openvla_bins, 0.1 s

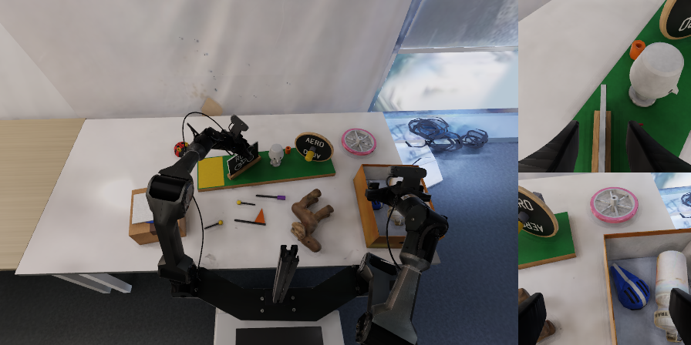R 377 40 786, 7 -30 95, 100 6 -6, 93. L -45 -105 1036, 54 0 84, 65 63 -42, 36. Camera 966, -1 -55 -84

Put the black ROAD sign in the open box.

128 128 128 128 128 128 243 130 127 132 128 128 128 93
